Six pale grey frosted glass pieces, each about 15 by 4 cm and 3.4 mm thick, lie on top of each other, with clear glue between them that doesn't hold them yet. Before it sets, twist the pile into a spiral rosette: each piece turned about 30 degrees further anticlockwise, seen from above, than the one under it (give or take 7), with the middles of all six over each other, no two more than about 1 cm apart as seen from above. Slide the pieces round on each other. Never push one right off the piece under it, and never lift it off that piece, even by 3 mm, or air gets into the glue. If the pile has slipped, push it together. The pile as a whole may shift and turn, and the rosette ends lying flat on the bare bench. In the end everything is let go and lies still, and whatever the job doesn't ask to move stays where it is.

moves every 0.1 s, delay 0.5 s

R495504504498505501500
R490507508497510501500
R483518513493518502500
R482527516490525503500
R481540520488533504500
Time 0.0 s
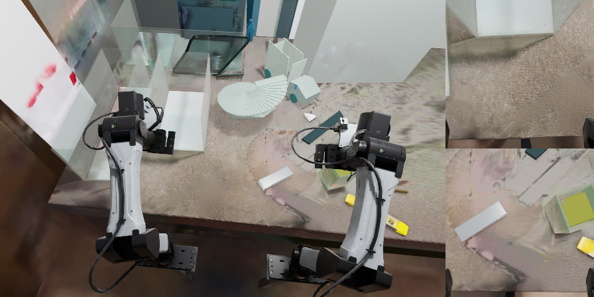C557 R581659344503587549600501492098 L447660358506589545599499489098

R481549521487538504500
R479559522487541505500
R479566522488543506500
R479572520489543508500
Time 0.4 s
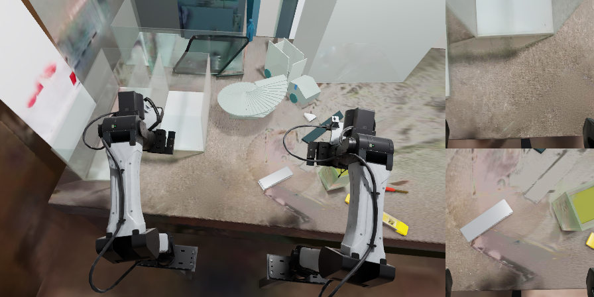C557 R576663347504590543599502486098 L447660358506589545599499489098

R479575518489542509500
R480573514491539510500
R479571512492536511500
R482560507493530510500
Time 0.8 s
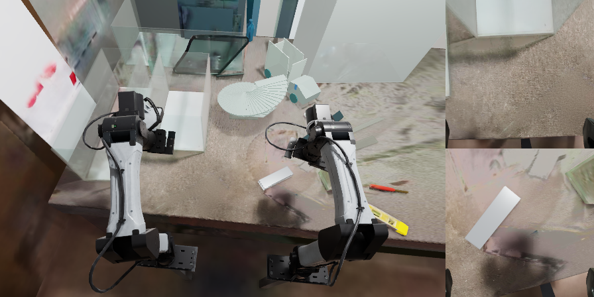C557 R567681354510597524590502457098 L447660358506589545599499489098

R485551504494525509500
R489529502497517507500
R493513500499510504500
R496503501500506502500
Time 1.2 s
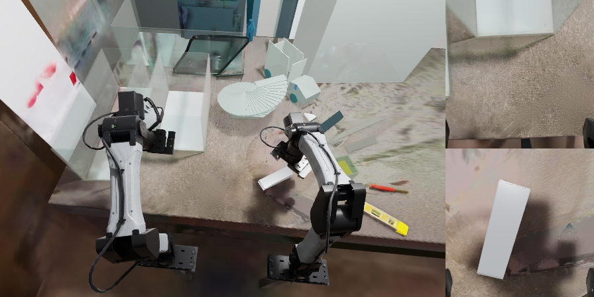C557 R562707361508599508567501426098 L447660358506589545599499489098

R497501502501503501500
R498501502
R498501502
R498501501
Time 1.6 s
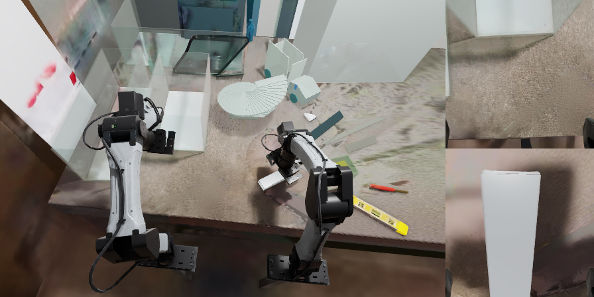C557 R558722362501600501549500413098 L447660358506589545599499489098

hold
hold
hold
hold
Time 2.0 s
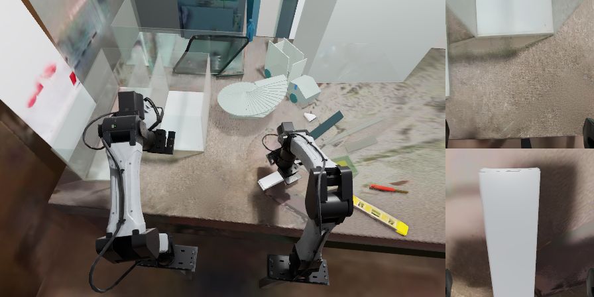C557 R558722362500600502546501411098 L447660358506589545599499489098

hold
hold
hold
R496506501
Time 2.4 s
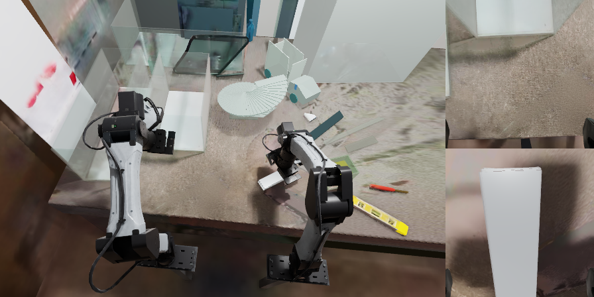C557 R557722363500600502545502411098 L447660358506589545599499489098

R492511501
R493516500
R497517498
R500514498
R501512498498501500492
R501510499499500500492
R501510499
R501508499
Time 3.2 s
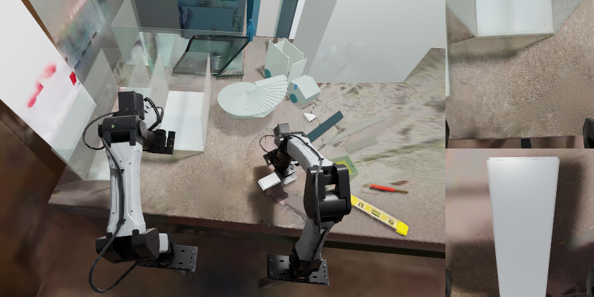C557 R555726363500600503546503411098 L447660358506589545599499489098

R501509499499500500477
R501509499499500500477
R501507499499500500490
R501504499
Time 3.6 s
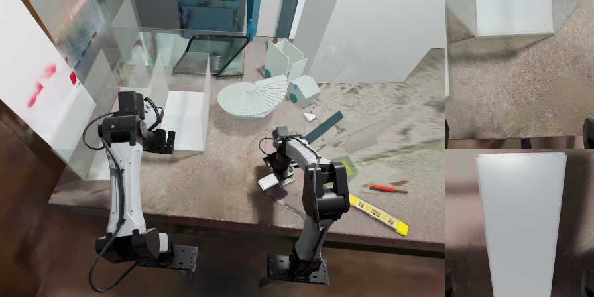C557 R555730363500600502546502411091 L447660358506589545599499489098

R501502500
R501502500
R501502500
hold
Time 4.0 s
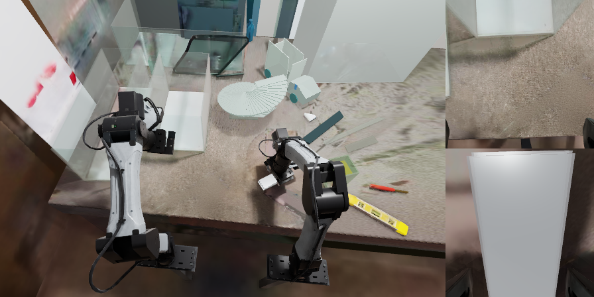C557 R555732363500600502546502411068 L447660358506589545599499489098

hold
hold
hold
R501500500500500500471
R500500500500500500471
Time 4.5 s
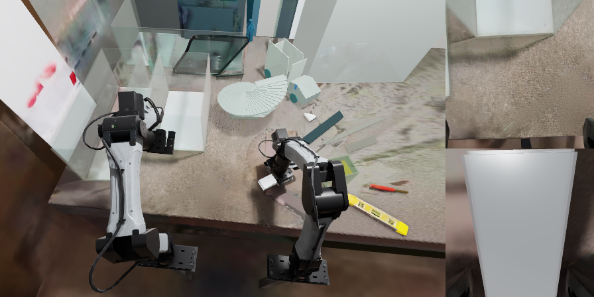C557 R555733363500600502546502411068 L447660358506589545599499489098

R499500500500493500487
R500500500500485500500
R500500500500478500500
R500500500500474499500
R500500500500465499507
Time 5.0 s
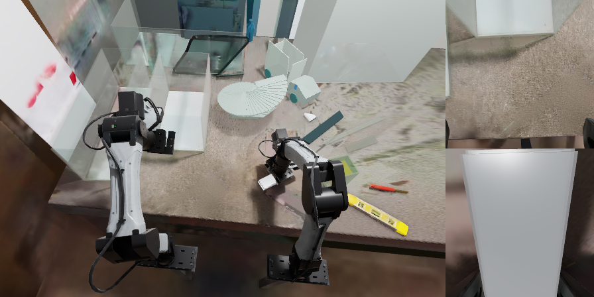C557 R555733363500600502546502411048 L447660358506589545599499489098

R501500500500457499500
R501500500500466499500
R501500500500478499500
R501499500500489499514
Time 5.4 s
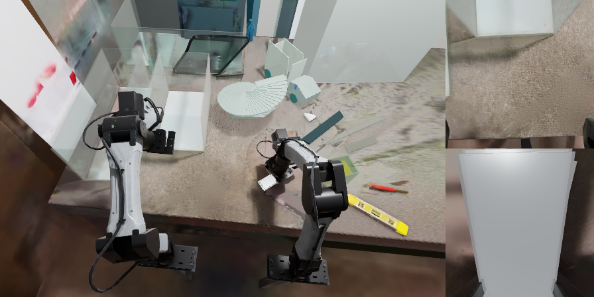C557 R555733363499600501556502417043 L447660358506589545599499489098

R502499500500495499514
R502499501500499499507
R502499501500501499500
R502497501
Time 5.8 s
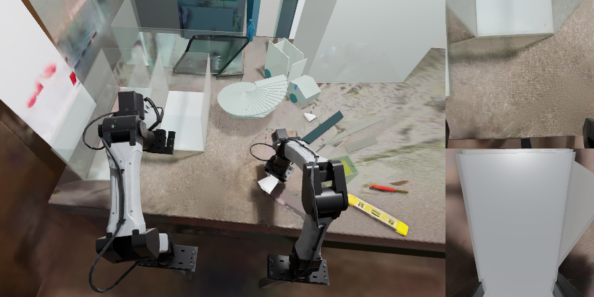C557 R554733363498600501579502439043 L447660358506589545599499489098

R502495500
R502495501
R501495501
R501495502
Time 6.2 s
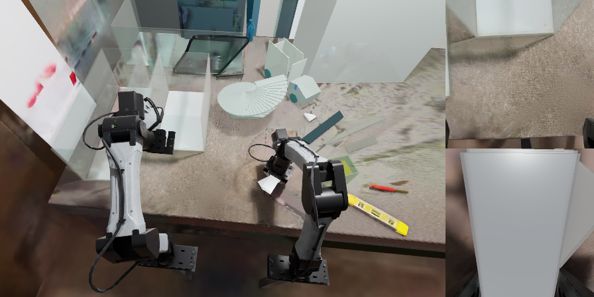C557 R554733363498600501582502443056 L447660358506589545599499489098

R501495502
R502495502
R502495502
R501495502
R501495503
R501495504
R500495504
R500496504
R500497503
R500497502
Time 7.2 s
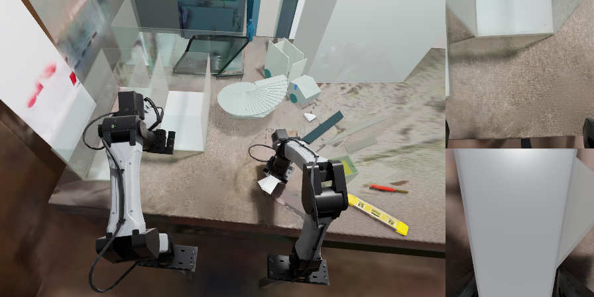C557 R555733362498600500582501443056 L447660358506589545599499489098

R499498501
R499498501
R500498501
R500498501
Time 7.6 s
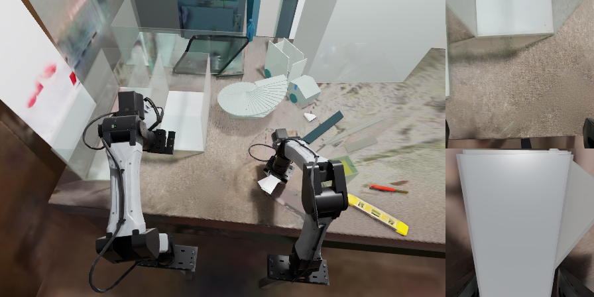C557 R555733363499600501582501443056 L447660358506589545599499489098

hold
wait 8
R500500500500500500483
R500500500500500500483
R500500500500492500492
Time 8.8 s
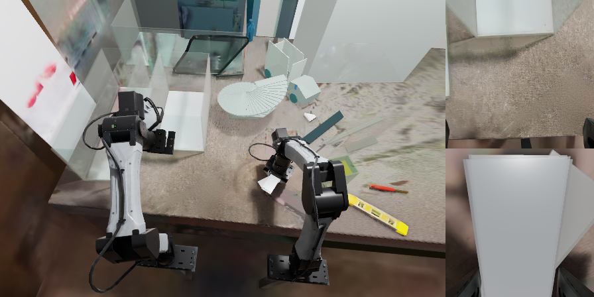C557 R555732363499600501582502443056 L447660358506589545599499489098

R500500500500483500500
R500500500500476500500
R500500500500472500500
R500500500500462499507
R500500500500452499500
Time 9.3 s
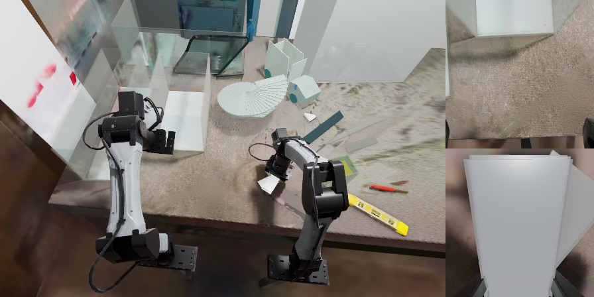C557 R555732363499600502582502443043 L447660358506589545599499489098

R500500500500462499500
R500500500500475500500
R500500500500488500514
R500500500500495500514
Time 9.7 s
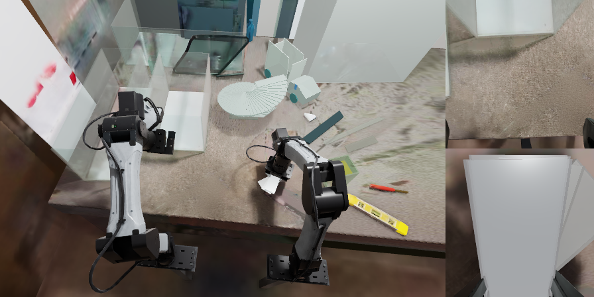C557 R555732363499600501592502460043 L447660358506589545599499489098

R500500500500498500507
R500500500500500500500
R500499500
R499497500
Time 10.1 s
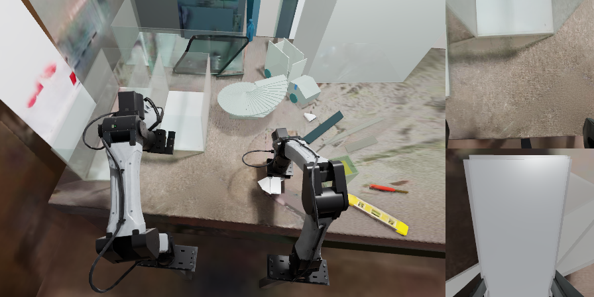C557 R555732363499600501600502491046 L447660358506589545599499489098

R499497500
hold
hold
hold
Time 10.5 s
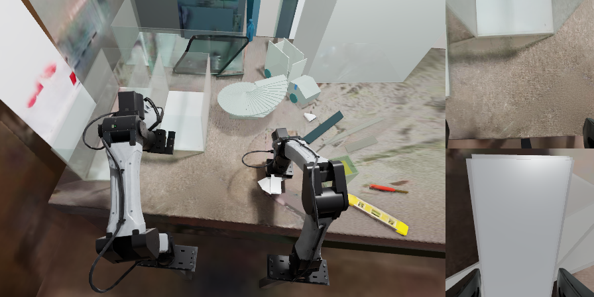C557 R555732363499600501600501493056 L447660358506589545599499489098

hold
R500500500500500500483
R500500500500500500483
R500500500500492500493
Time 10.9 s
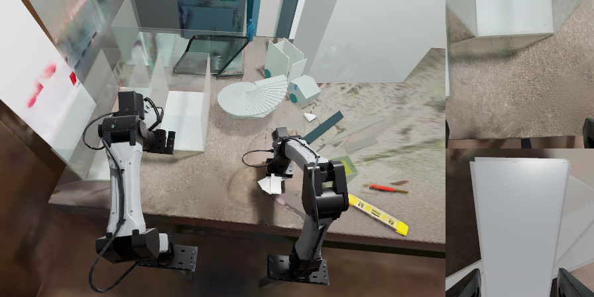C557 R555731363499600501600501493056 L447660358506589545599499489098

R500500500500484500500
R500500500500477500500
R500500500500473500500
R500500500500463499506
R499500500500454499500
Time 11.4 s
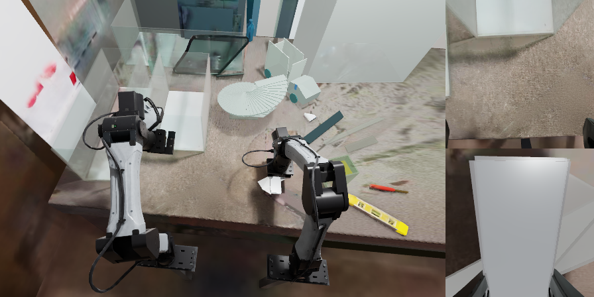C557 R555731363499600501600501494043 L447660358506589545599499489098

R500500500500464499500
R500500500500477500500
R500500500500489500514
R499500500500495500514
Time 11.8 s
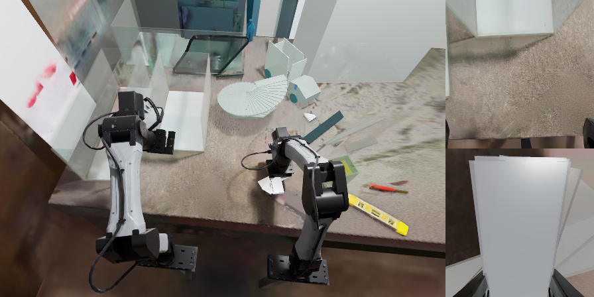C557 R555731363499600501599501513043 L447660358506589545599499489098

R499500500500499500508
hold
R499499499500501501500
R499497499
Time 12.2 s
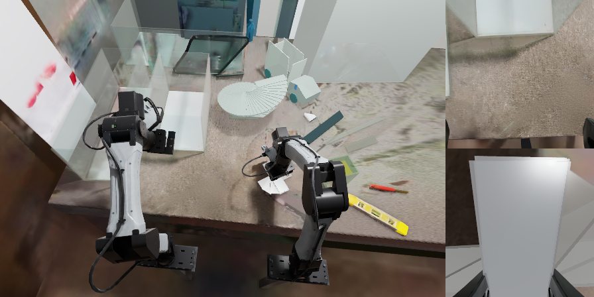C557 R555731364499600500591501542046 L447660358506589545599499489098

R499497499
hold
hold
hold
hold
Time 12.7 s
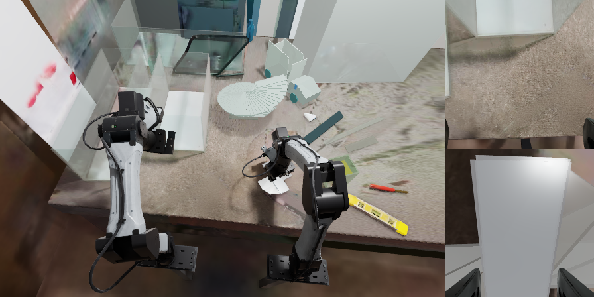C557 R555731364499600500590501544056 L447660358506589545599499489098

R500501500500500500483
R500501500500500500483
R500501500500483500492
R500501500500466499500
R500501500500452499500
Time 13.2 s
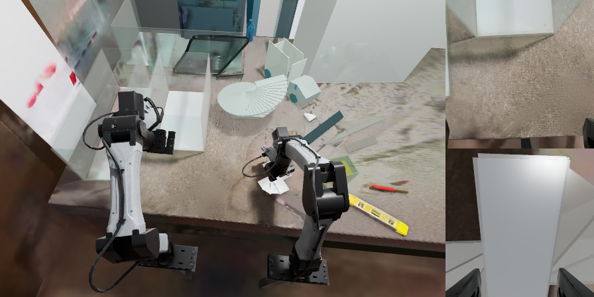C557 R555730363499600501590501544056 L447660358506589545599499489098

R500501500500444499500
R501501500500457499506
R500501500500473499500
R500501499500487500514
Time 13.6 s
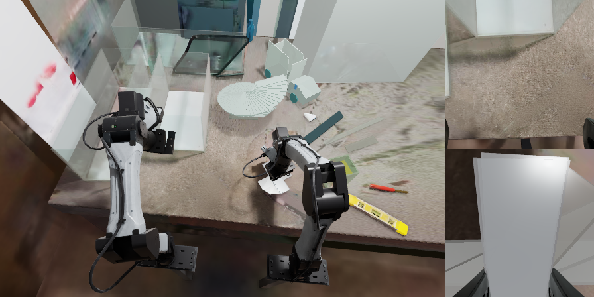C557 R555730363499600500587501549043 L447660358506589545599499489098

R501501500500494500514
R500501500500498500507
R500502500500500500500
R500499499
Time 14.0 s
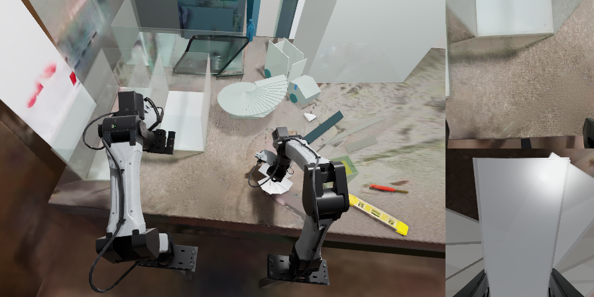C557 R555730364499600500558500581043 L447660358506589545599499489098

R500497499499502500500
R500497500
hold
hold
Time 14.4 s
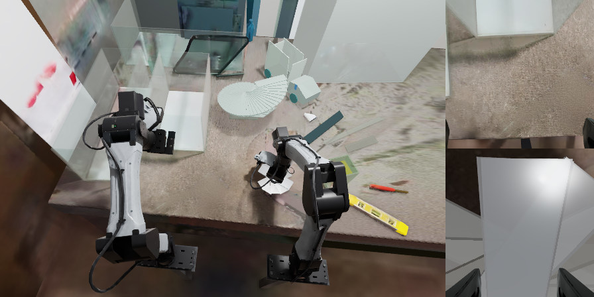C557 R555730364499600500553500585056 L447660358506589545599499489098

hold
hold
R500501500500501500483
R500501500500500500483
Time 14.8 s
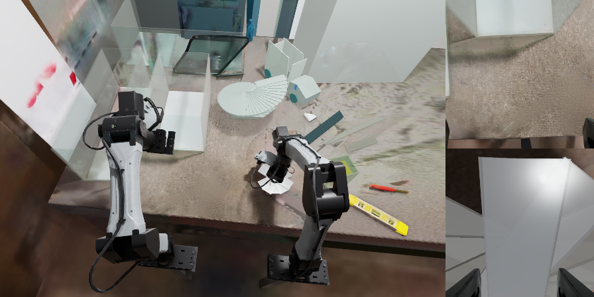C557 R555729364499600500553501585056 L447660358506589545599499489098

R500501500500483500493
R500502500500466499500
R500501500500453499500
R500501500500445499500
R500502500500458499500
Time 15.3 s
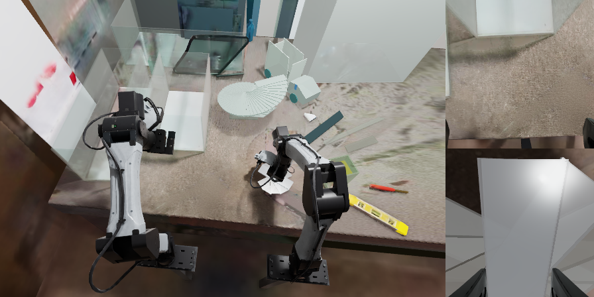C557 R555729364499600500553501585045 L447660358506589545599499489098

R500502500500473500500
R501501499500487500526
R500501499500494500526
R500502499500498500513
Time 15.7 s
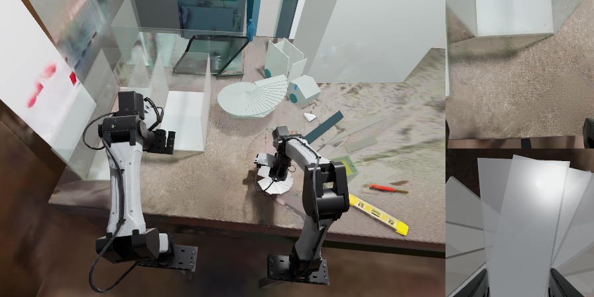C557 R555729364500600499528501596043 L447660358506589545599499489098

hold
R500499498499501500512
R500497498499501500512
R499497500500501501506
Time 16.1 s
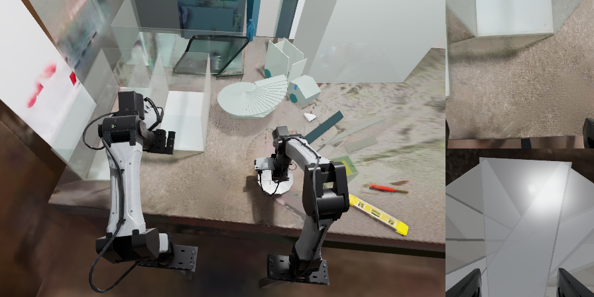C557 R555729364500600499503501600062 L447660358506589545599499489098

R500498500
hold
hold
hold
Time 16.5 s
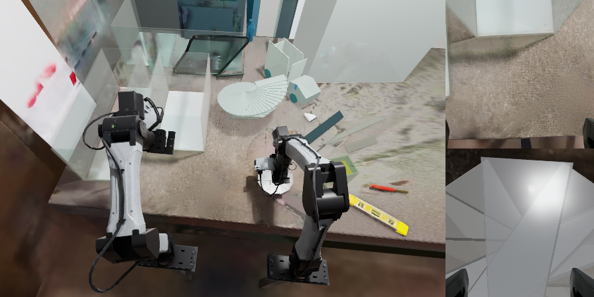C557 R555729364500600499502501600077 L447660358506589545599499489098

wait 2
R499495499500501500518
R499491499500501500518
R499482500500501500508
R499474503
R499462504
R499453505
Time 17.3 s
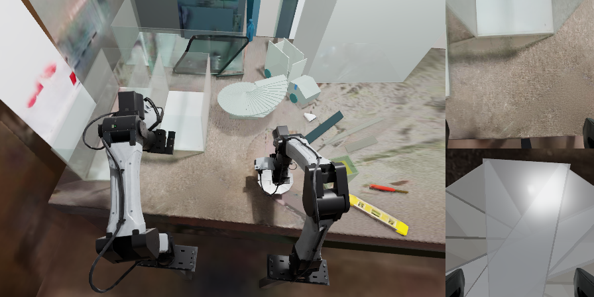C557 R555728364500600499503501600085 L447660358506589545599499489098

R499448506
R499448506503500500500
R499467505
R499486505
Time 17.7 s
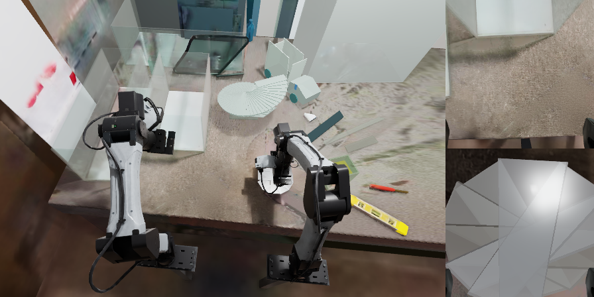C557 R555722362500600497503503600098 L447660358506589545599499489098

hold
R501502500
R501502500
hold
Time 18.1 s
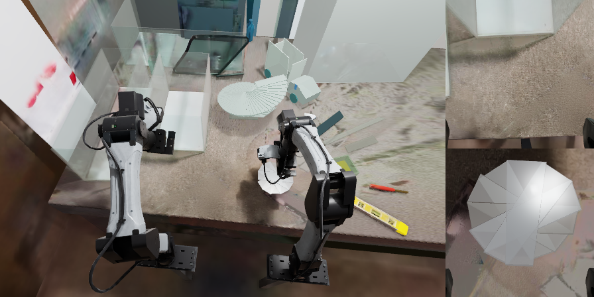C557 R555705363500600498503502600098 L447660358506589545599499489098

R500502501
R500502501
R500503500
R501503500
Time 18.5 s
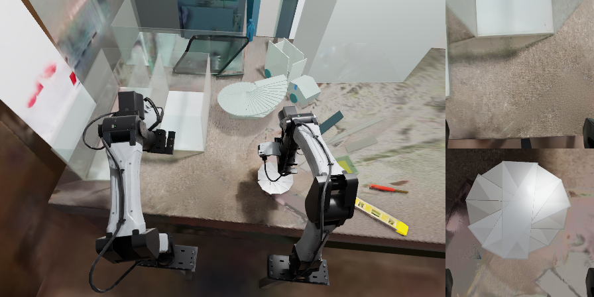C557 R555702364500600500503500600098 L447660358506589545599499489098

R501503500
R501503500
R500503500
R500503500
